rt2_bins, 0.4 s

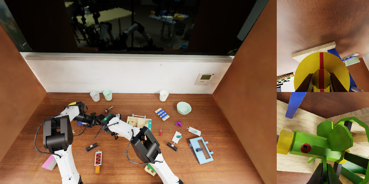R 353 42 81, 41 -35 -84, 12 -89 43, 3. L 399 200 74, 9 -75 -66, 95 -13 28, 18. Camera -57 -32 886, 69 -3 -73, -1 -100 3

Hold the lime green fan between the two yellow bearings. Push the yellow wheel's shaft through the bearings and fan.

0 126 130 139 134 124 127 255 128 128 128 128 128 128 245
